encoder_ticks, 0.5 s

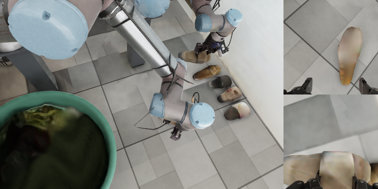R joints 168 -149 -131 4 96 96, -180 -619 142, 12 7 -99, -30 -95 -10, 53. L joints -218 -157 -70 -45 102 11, -519 -265 190, 18 -9 -98, 64 -74 19, 87. Camera -667 33 1003, 38 -23 -90, -38 -92 7
3958,353,563,2097,3146,3139,53,-430,256,1248,1533,3207,2176,87

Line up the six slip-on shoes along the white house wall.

4083,195,713,2163,3078,3072,12,-338,117,1464,1369,3132,2317,88
